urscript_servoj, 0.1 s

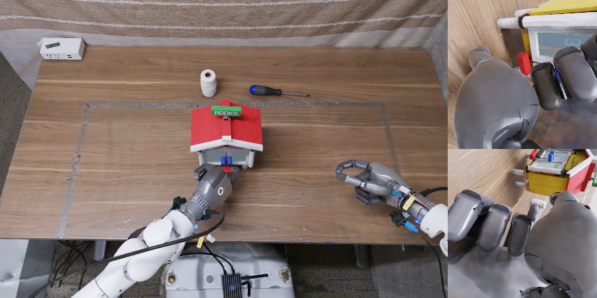R joints -104 -55 36 -119 53 -25 24, 423 -268 218, 16 98 -13, -64 21 74, 23, tips -35 -149 232, -30 -176 231, -14 -149 134, 6 -152 126, 27 -156 120. L joints 61 44 35 -127 114 -11 -16, 466 46 82, 68 18 -71, 57 -74 36, 86, tips -54 120 235, -58 219 233, -9 137 133, 10 139 129, 36 142 126. Camera 108 25 1037, 43 -1 -90, -1 -100 0
servoj([-1.8115, -0.9617, 0.6351, -2.0784, 0.9168, -0.4282, 0.4197]) # right
rq_move(194) # right
set_thumb([-0.035, -0.149, 0.232]) # right
set_index([-0.030, -0.176, 0.231]) # right
set_middle([-0.014, -0.149, 0.134]) # right
set_ring([0.006, -0.152, 0.126]) # right
set_little([0.027, -0.156, 0.120]) # right
servoj([1.0697, 0.7681, 0.6055, -2.2238, 1.9848, -0.1924, -0.2879]) # left
rq_move(22) # left
set_thumb([-0.054, 0.120, 0.235]) # left
set_index([-0.058, 0.219, 0.233]) # left
set_middle([-0.009, 0.137, 0.133]) # left
set_ring([0.010, 0.139, 0.129]) # left
set_little([0.036, 0.142, 0.126]) # left

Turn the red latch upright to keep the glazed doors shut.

rq_move(187) # right
set_thumb([-0.034, -0.150, 0.231]) # right
servoj([1.0845, 0.7804, 0.5972, -2.2349, 1.9841, -0.1848, -0.2863]) # left
rq_move(16) # left
set_thumb([-0.054, 0.121, 0.235]) # left
set_index([-0.057, 0.218, 0.233]) # left
set_middle([-0.009, 0.137, 0.132]) # left
set_little([0.036, 0.142, 0.125]) # left
